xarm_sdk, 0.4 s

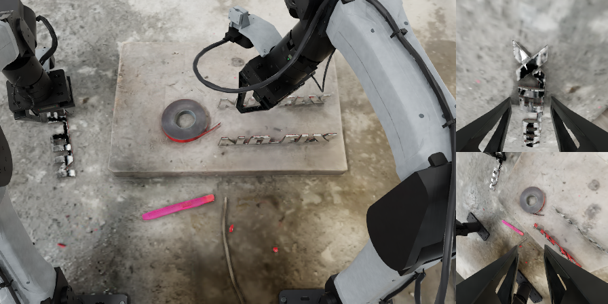R 308 -74 162, -6 41 -91, 66 -67 -35, 40. L 383 300 -27, 0 1 -100, 27 -96 -1, 61. Camera 2 2 700, 37 -6 -93, -2 -100 6
right.set_servo_cartesian([307.7, -73.7, 161.7, -159.0, -13.4, 39.3])
right.set_gripper_position(350)
left.set_servo_cartesian([382.5, 299.8, -26.9, -179.5, -0.4, 15.5])
left.set_gripper_position(530)

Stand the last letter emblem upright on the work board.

right.set_servo_cartesian([307.4, -73.8, 161.6, -159.0, -13.4, 39.4])
right.set_gripper_position(347)
left.set_servo_cartesian([379.3, 298.2, -23.5, -179.6, 0.5, 15.5])
left.set_gripper_position(203)
